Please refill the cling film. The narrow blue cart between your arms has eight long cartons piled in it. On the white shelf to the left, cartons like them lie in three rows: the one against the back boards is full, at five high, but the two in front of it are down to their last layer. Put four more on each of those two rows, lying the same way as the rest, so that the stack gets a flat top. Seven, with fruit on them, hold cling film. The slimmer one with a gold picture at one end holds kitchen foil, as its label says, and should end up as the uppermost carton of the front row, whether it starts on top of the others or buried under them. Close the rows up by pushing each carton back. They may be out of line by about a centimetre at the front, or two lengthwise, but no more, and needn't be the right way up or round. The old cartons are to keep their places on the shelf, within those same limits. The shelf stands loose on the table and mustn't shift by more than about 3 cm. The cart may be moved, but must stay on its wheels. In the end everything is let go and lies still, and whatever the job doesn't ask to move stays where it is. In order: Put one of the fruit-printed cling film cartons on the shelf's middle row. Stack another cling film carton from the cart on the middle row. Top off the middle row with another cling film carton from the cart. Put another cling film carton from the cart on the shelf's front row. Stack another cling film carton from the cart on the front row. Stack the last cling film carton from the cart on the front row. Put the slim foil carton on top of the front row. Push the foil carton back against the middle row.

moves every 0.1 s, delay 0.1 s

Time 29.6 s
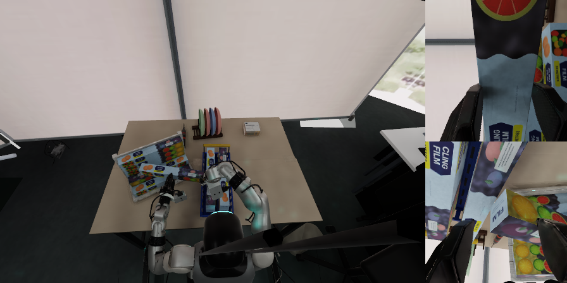C552 R498696348489593535406501467055e538656310 L454706359510500599501600500039e448727272

R506516515499518500500 L467520522498475501490
R504516514500517501500 L469521522499476502490
R503511509501511500500 L480516514499484502490
R504515507501509499500 L484515512499487502490
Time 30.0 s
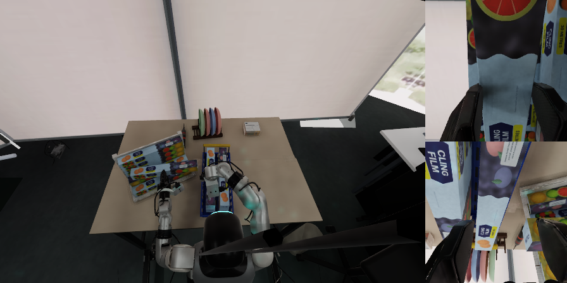C552 R499701353495593535401500486055e537659312 L442712366482502598502600499039e453730279

R504518506500508500500 L487512512500488502490
R504520507500508499500 L487513513500487502490
R504517506501506499500 L489511510499490502490
R503511505501504499500 L492509508499492502490
